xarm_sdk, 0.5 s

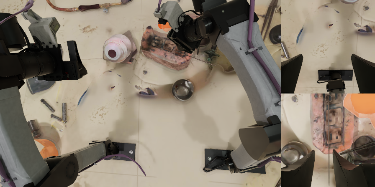R 405 -49 196, 28 54 -79, 91 -42 4, 31. L 275 293 307, 49 -1 -87, -1 -100 0, 87. Camera 110 -29 732, 21 21 -96, 5 -98 -21
right.set_servo_cartesian([405.3, -49.0, 195.7, 177.3, -37.6, 66.9])
right.set_gripper_position(302)
left.set_servo_cartesian([275.2, 292.8, 307.5, 179.8, -29.2, -0.4])
left.set_gripper_position(850)

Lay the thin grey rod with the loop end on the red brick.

right.set_servo_cartesian([404.7, -51.2, 209.1, 175.5, -38.8, 68.1])
right.set_gripper_position(300)
left.set_servo_cartesian([275.2, 292.8, 307.7, 179.8, -29.2, -0.4])
